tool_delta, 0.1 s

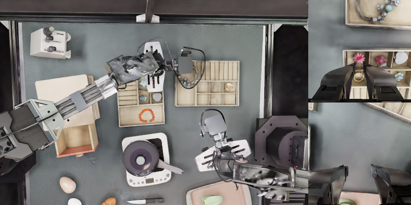R 238 751 -198, 2 100 0, 94 -2 34, 40. L 61 831 51, 11 99 -1, 6 -1 -100, 12. Camera 868, 7 99 -7, 100 -7 0

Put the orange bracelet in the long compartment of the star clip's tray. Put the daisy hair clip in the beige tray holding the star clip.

R500500500500500500501 L488525465505501500488
